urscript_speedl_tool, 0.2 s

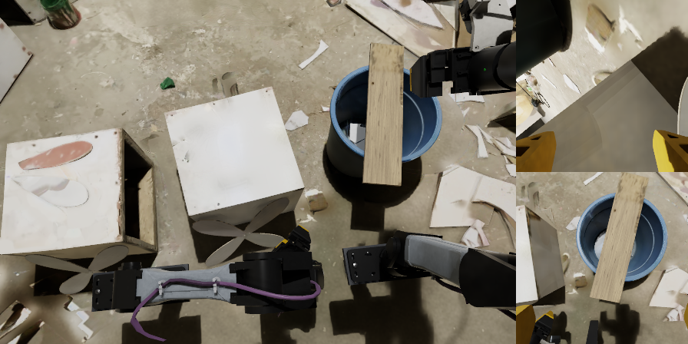R 307 484 311, -5 88 47, 99 0 11, 93. L 93 1010 111, 23 66 71, -53 70 -48, 62. Camera 1169, -1 96 29, 100 1 0

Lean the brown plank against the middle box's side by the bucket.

speedl(in_tool([0.000, 0.000, 0.000, 0.00, 0.00, 0.00]), a=5) # right
rq_move(0) # right
speedl(in_tool([0.022, -0.202, 0.066, 0.63, 0.39, -0.02]), a=5) # left
rq_move(95) # left
